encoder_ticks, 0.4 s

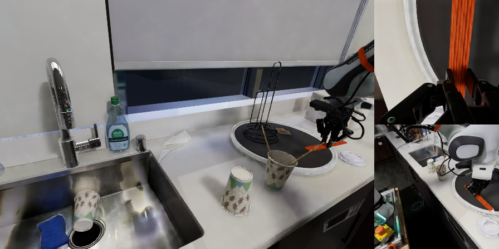R joints -13 22 -12 -114 6 137 63, 552 -253 82, 0 0 -100, 100 -5 0, 22. Camera 134 551 446, 84 -36 -41, -37 -93 6
1901,2304,1910,749,2114,3603,2770,22

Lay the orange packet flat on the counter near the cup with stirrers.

1953,2083,1909,507,2049,3631,2858,0
